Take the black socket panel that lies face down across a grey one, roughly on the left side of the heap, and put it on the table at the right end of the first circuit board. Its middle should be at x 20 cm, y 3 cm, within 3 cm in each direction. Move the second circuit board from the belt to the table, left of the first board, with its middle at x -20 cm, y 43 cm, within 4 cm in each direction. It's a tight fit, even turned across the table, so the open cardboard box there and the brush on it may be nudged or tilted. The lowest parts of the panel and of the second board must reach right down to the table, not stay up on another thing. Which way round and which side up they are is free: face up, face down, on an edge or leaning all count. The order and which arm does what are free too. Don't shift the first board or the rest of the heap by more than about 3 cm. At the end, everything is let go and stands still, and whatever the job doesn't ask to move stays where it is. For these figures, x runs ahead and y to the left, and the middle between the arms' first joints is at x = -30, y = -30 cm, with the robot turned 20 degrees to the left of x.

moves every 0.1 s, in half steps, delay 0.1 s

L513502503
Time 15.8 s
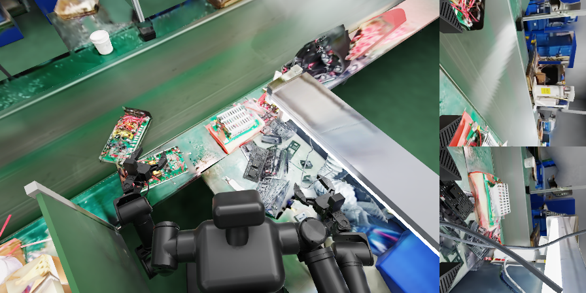C560 R582762360465527590593504535108e590720219 L413764402521525595598498479108e428792279

L523504507500500497500
L551510512498502493500
L566512515499504492500e515504495
L561506512501504493500e505500491
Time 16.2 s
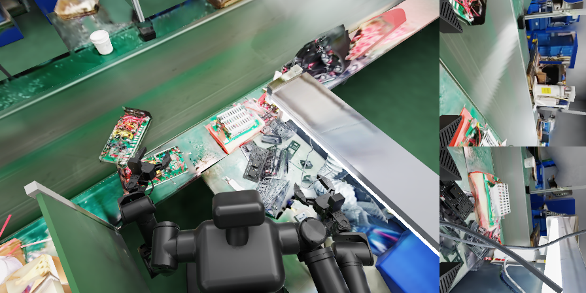C560 R582762360465527590593504535108e590720219 L419765404521524595598495479108e430793279

L556512509497504495493
L567512511497504495493
L579512513498506493494
L579512510497506492493e510502495
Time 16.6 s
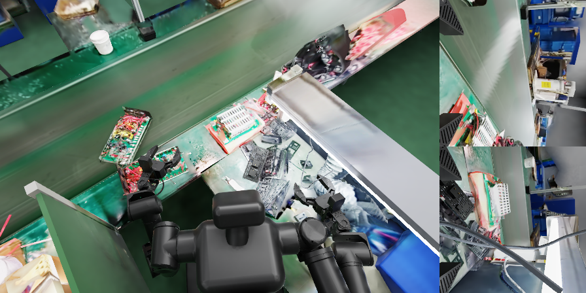C560 R582762360465527590593504535108e590720219 L432767406524525594597490477103e433794278

L577514506495504493500e502500494
L575516504495504496500
L580516503495506496495
L581514501493506496500
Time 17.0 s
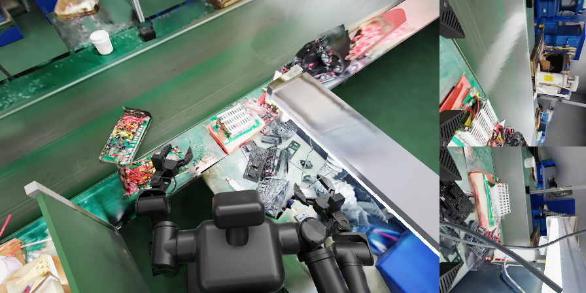C560 R582762360465527590593504535108e590720219 L446770408528526593596486475098e436794278

L579512500493506496500e499500504
L579508500497506497495e490498502
L574514497494506500500
L579518494493508499500
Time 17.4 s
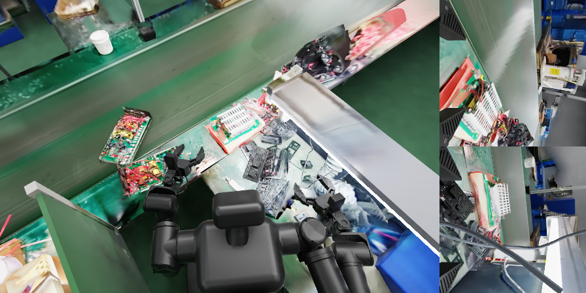C560 R582762360465527590593504535108e590720219 L461773408531529591595483473093e437794279

L579510494496506499500
L577512493494506500500e497500510
L582512491494508500500e491498516
L572516490493508505493
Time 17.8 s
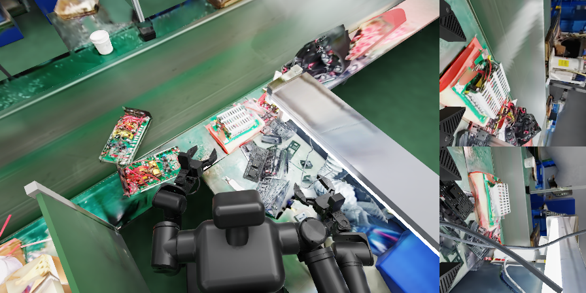C560 R582762360465527590593504535108e590720219 L478776406534534588594482470092e440795281

L578516486492508503493
L578512486495506503495
L577512484495508503494e497498519
L577514481493508505500e490498523
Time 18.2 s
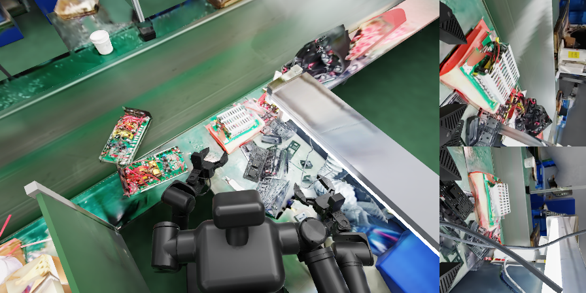C560 R582762360465527590593504535108e590720219 L491779404537538585593482468085e443795284

L568514485496506507500
L576514479496510507495
L576516476495510509500
L575514477495508509500
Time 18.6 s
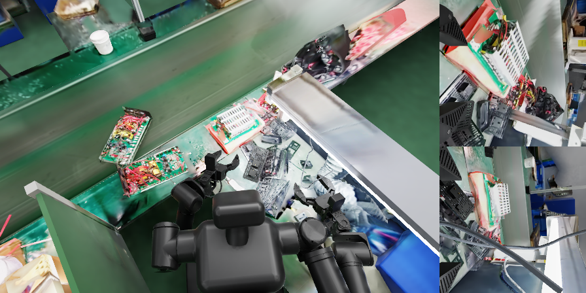C560 R582762360465527590593504535108e590720219 L504782400539543581592486464080e444794288

L575514475495508509495e508496528
L574514472497510510500e502496531
L563516475498508511500
L544510483499506507500
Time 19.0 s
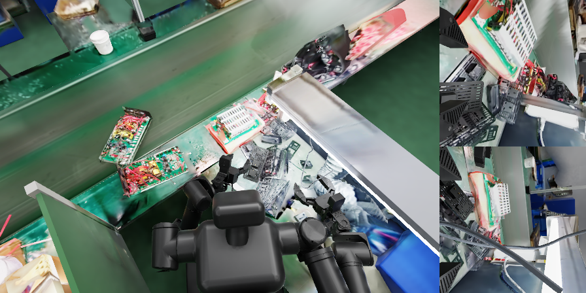C560 R582762360465527590593504535108e590720219 L518785395540548578591491460076e447794293

L537506484499506507500e497496521
L533508486501504508500e492494525
L534508485499506507500
L529508485499504504500
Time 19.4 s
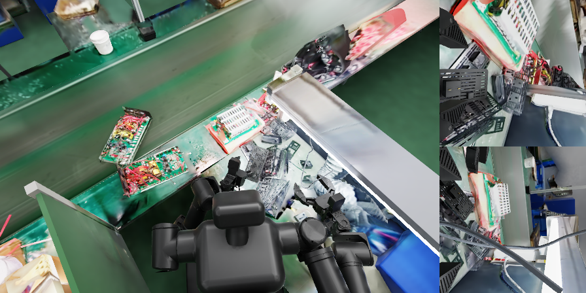C560 R582762360465527590593504535108e590720219 L526786392540551576590495457075e448793296

L525504490500504503500e493496520
L521504491500502503500e485494524
L507504498
L511502496500502503500
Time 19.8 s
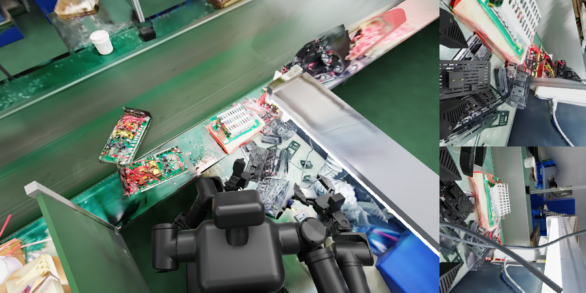C560 R582762360465527590593504535108e590720219 L530787390540552576589497455075e447792300

L511504496500502506500e486494522
L515504492e482492527
L512504495502502504500
L510504495
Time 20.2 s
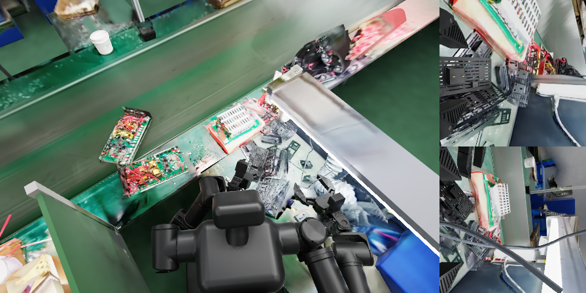C560 R582762360465527590593504535108e590720219 L532788389539553575589499454075e445791302

L504502498
Le488496511
Le488496511
hold
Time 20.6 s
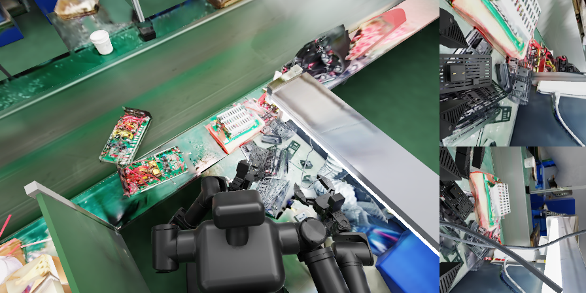C560 R582762360465527590593504535108e590720219 L533788388539553575589500454075e444791303

hold
hold
hold
hold
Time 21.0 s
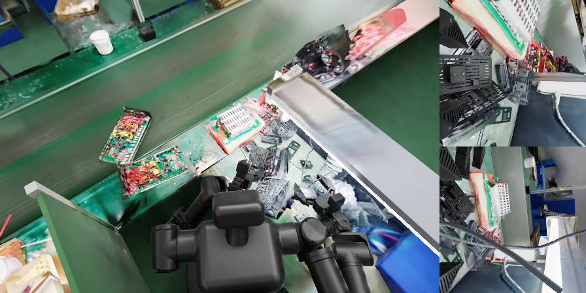C560 R582762360465527590593504535108e590720219 L533788388539553575589500454075e444791304

hold
hold
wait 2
L503508505499500502500
L505516510496498505500
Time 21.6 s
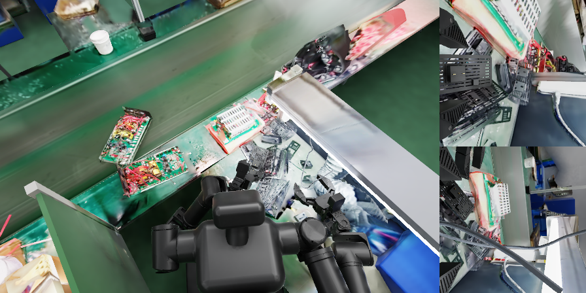C560 R582762360465527590593504535108e590720219 L533789389539553575589500454075e445790305

L514534520493494508500
L521548528491490511500e518486537
L522556530491490513500e515482544
L519550530494492513500
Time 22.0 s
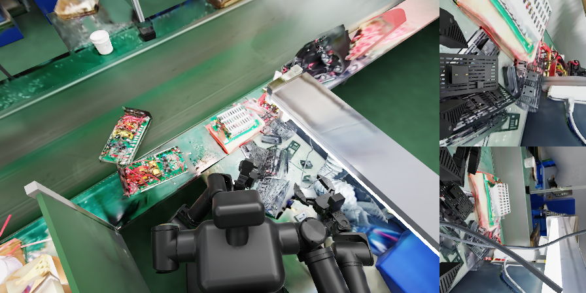C560 R582762360465527590593504535108e590720219 L535796393532559574591503459075e448789308

L516536522495494509500
L511530518496498505487
L508526518499498502487e484486531
L507522514499498502490e477484533
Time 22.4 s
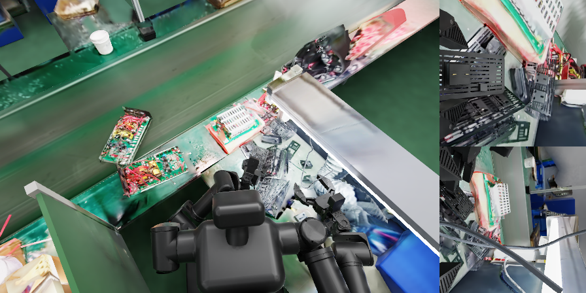C560 R582762360465527590593504535108e590720219 L538804397526563573592506461070e450787313

L502520513
L505514510
L502512507
L501512508e485488521
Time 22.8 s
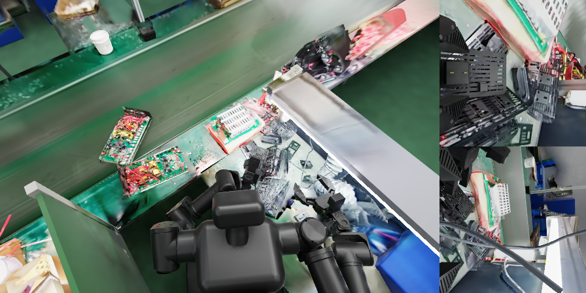C560 R582762360465527590593504535108e590720219 L539808400525564573592507462063e447785317

L501512508e481484526
L499514510
L503508505
L502504501500500500460
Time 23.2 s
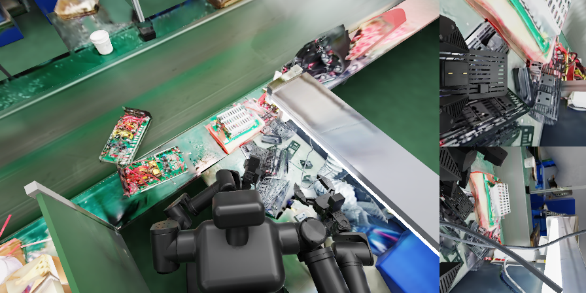C560 R582762360465527590593504535108e590720219 L539810401525564573592507462063e445783320

L502498501500500500460e494494510
L502498501500500500460e495494509
L499500502502500501464
L500500500502500501466
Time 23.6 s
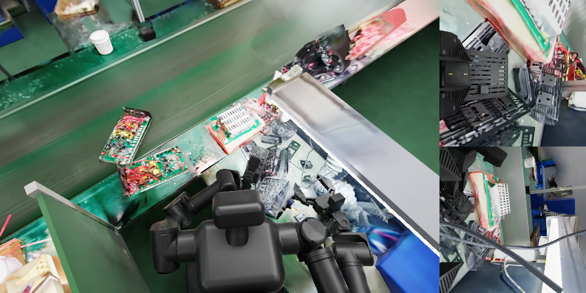C560 R582762360465527590593504535108e590720219 L539810401525564573592507462035e445783321

L500500500500500500466
L500500500500500500466
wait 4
L497490497500502497490
L492478493
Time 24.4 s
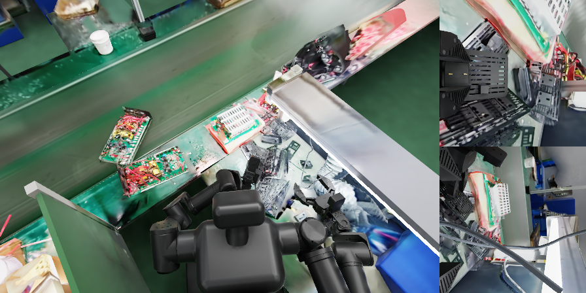C560 R582762360465527590593504535108e590720219 L539810401525564573592507462035e444783321

L474450493502500491490
L458428493503498484490e445494500
L438444502503494487490e439494495
L430462508505490494490
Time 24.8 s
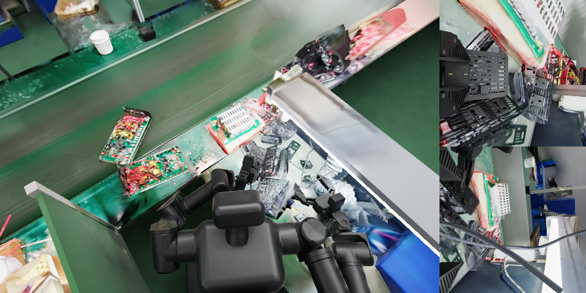C560 R582762360465527590593504535108e590720219 L531800399529561574593501463035e436782320

L427476506503486497490
L428484504500486497490
L427488506500486497490
L423490507501486498490
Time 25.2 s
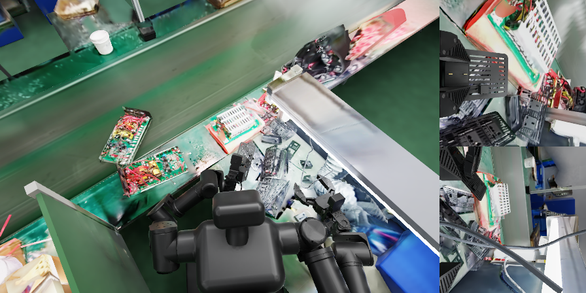C560 R582762360465527590593504535108e590720219 L518798400524561576595500470035e428782317

L455492503501492498490
L455494506500490500490
L441494507498486499490
L422494514500484500490
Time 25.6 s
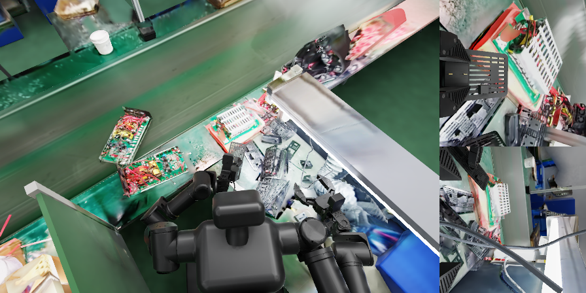C560 R582762360465527590593504535108e590720219 L505797401516561577598500479035e422782313

L454494508501490498490
L456496512500490500490e496508480
L442498519498486499490e499510480
L425498525498480499490
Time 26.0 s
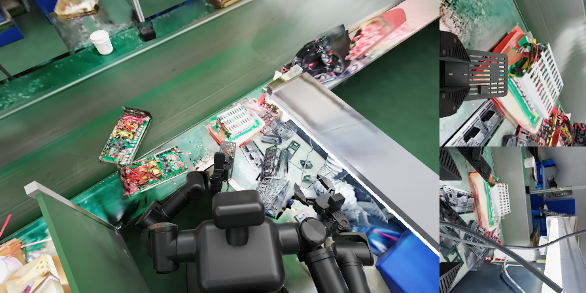C560 R582762360465527590593504535108e590720219 L496797403511562578599500486035e418782310

L454498516498488499490
L458502522497488500490
L444506531497484500490
L431506541497478500490
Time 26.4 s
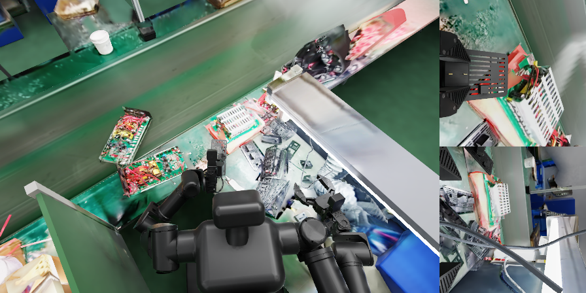C560 R582762360465527590593504535108e590720219 L484798408502563577600500497035e417783308

L457502526498486499490e510506498
L461502527497486497490e516508500
L451508532496484499490
L435512542494480500490
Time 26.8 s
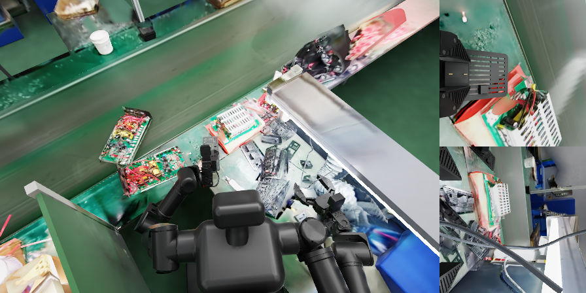C560 R582762360465527590593504535108e590720219 L476799413495565576600500507035e418783308

L461504527497486500490
L464506530497486497490
L456516536494484498490
L442518543493482499490e524502515
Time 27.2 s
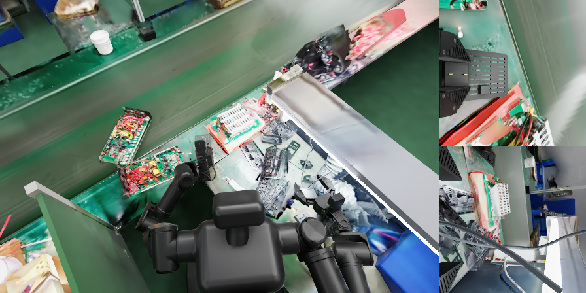C560 R582762360465527590593504535108e590720219 L466802419487568572598500517035e419782311

L465510528496488499490e523504510
L482518518495492496490
L487528518494494498490
L487530518494494498490
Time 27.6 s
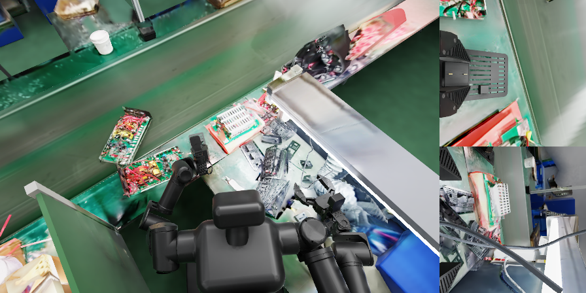C560 R582762360465527590593504535108e590720219 L459808424482572567597500526035e423782313

L493522515494496498490
L494518510
L497512510497498497490
L496506507
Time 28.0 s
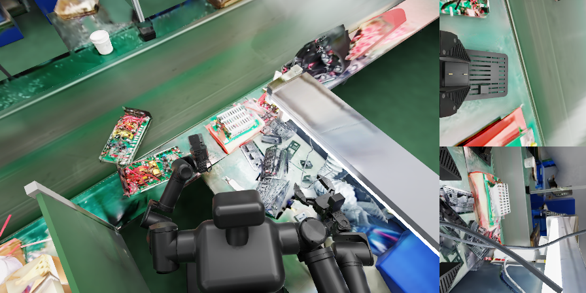C560 R582762360465527590593504535108e590720219 L458812426481574565596500527035e424782315

L499504507
L498506506498498499490
L498510506
L499510507498500499490
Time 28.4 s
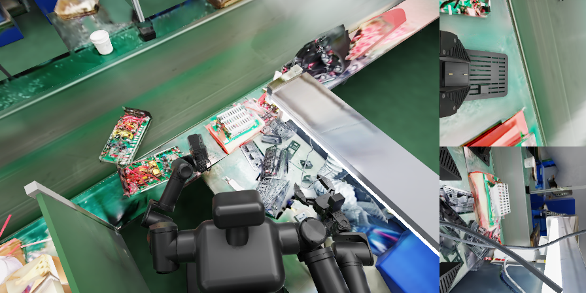C560 R582762360465527590593504535108e590720219 L457814427481575563596500528035e424782315

L500506506
hold
hold
hold
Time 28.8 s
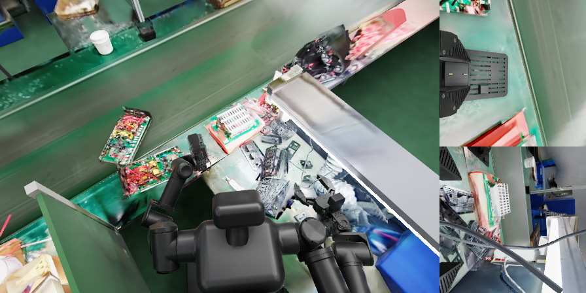C560 R582762360465527590593504535108e590720219 L457815428482575563596500528035e424782316

hold
L502502501500500500522
L502502501500502500522
L503492500498502499520
L501480498500500500509
L496456502
